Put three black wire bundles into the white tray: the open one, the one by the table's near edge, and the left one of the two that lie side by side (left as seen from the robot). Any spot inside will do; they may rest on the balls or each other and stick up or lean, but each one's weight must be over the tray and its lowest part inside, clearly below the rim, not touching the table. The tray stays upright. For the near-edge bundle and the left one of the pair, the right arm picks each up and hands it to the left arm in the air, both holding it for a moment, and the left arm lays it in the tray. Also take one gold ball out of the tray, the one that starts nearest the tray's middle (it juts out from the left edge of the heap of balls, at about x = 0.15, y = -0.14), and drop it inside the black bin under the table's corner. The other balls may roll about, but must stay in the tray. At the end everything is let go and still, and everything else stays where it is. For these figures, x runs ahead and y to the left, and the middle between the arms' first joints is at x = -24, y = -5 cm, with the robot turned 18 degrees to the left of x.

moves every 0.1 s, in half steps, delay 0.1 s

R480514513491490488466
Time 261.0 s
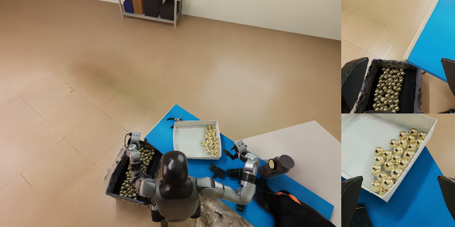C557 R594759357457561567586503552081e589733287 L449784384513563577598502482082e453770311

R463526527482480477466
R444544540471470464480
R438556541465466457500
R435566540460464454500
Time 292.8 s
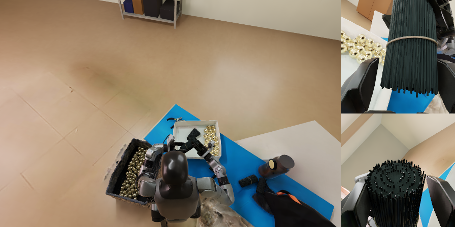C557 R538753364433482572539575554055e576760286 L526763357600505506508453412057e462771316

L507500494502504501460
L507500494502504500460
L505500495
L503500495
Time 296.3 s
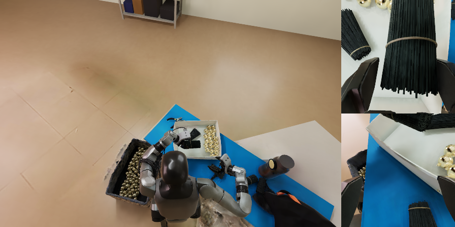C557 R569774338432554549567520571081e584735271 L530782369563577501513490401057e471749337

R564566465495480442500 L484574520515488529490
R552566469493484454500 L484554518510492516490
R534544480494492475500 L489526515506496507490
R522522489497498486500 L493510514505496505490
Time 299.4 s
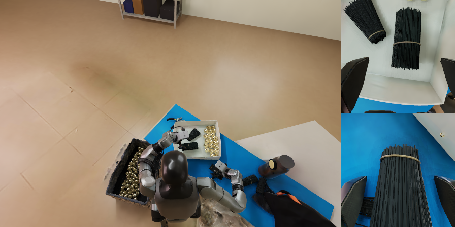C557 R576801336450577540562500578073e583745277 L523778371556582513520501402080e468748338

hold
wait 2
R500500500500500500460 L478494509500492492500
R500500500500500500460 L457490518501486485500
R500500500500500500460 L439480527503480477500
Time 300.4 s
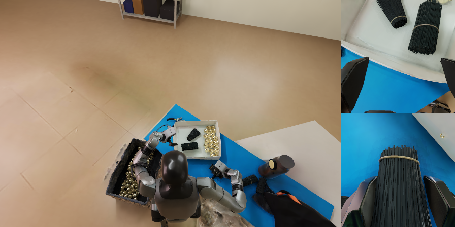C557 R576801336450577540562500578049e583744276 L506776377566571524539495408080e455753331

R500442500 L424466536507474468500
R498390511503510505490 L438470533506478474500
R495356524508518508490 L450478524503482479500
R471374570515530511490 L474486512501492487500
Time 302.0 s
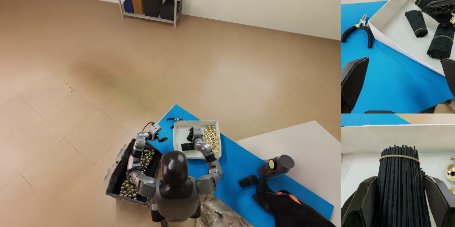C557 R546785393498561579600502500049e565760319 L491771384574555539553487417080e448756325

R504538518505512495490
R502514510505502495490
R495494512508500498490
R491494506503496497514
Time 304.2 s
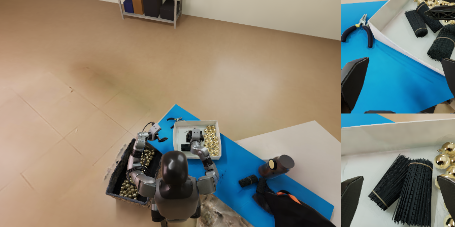C557 R546778386509556582600498490080e562765316 L491771384574555539553487416080e448756325

R497462462506498501500
R498486482
R503502493
R505504495
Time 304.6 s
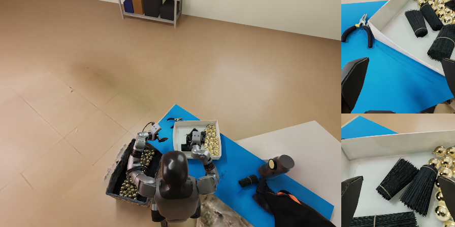C557 R544771380508552585600499492081e562766313 L491771384574555539553487416080e448756325

R505504495
R505506497
R503504497
R502504500
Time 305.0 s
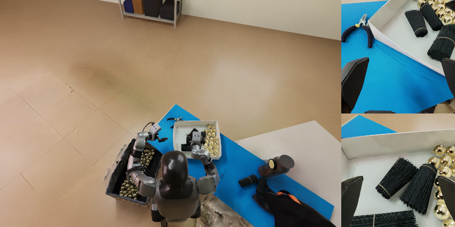C557 R545771380508552585600499491081e563766313 L491771384574555539553487416080e448756325

R502504500
hold
hold
hold
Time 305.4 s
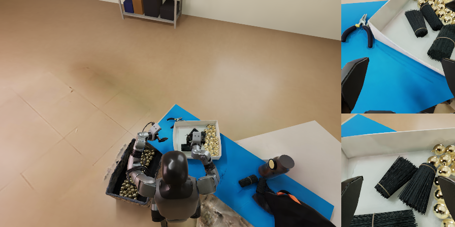C557 R545771380508553585600499491081e563766312 L491771384574555539553487416080e448756325

hold
hold
hold
hold
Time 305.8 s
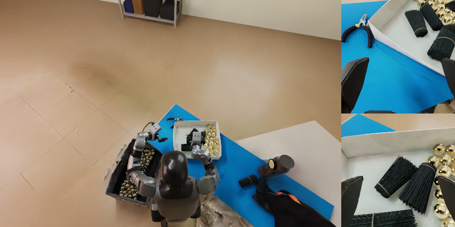C557 R545771380508553585600499491081e563766312 L491771384574555539553487416080e448756325

hold
hold
hold
hold
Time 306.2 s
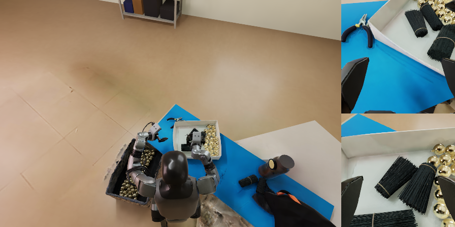C557 R545771380508553585600499491081e563766312 L491771384574555539553487416080e448756325

hold
hold
hold
hold
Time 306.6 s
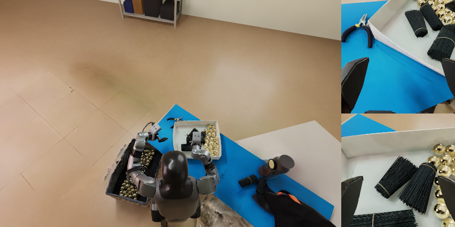C557 R545771380508553585600499491081e563766312 L491771384574555539553487416080e448756325

done
